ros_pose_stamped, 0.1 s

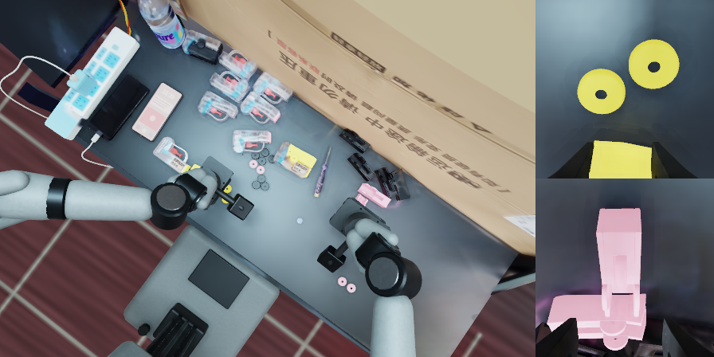R 535 -163 80, 29 -2 -96, 3 100 -1, 38. L 399 138 22, 1 0 -100, -100 -1 -1, 26. Camera 441 -2 834, 6 6 -100, 59 -81 -1
right_pose: {position: {x: 0.5346, y: -0.1630, z: 0.0804}, orientation: {x: 0.012, y: 0.989, z: -0.007, w: 0.145}}
right_gripper: {position: 0.0376}
left_pose: {position: {x: 0.3991, y: 0.1383, z: 0.0223}, orientation: {x: -0.711, y: 0.704, z: -0.003, w: 0.005}}
left_gripper: {position: 0.0261}

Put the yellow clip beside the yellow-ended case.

right_pose: {position: {x: 0.5363, y: -0.1621, z: 0.0823}, orientation: {x: 0.013, y: 0.989, z: -0.003, w: 0.144}}
right_gripper: {position: 0.0391}
left_pose: {position: {x: 0.3974, y: 0.1371, z: 0.0204}, orientation: {x: -0.708, y: 0.706, z: -0.001, w: 0.002}}
left_gripper: {position: 0.0152}
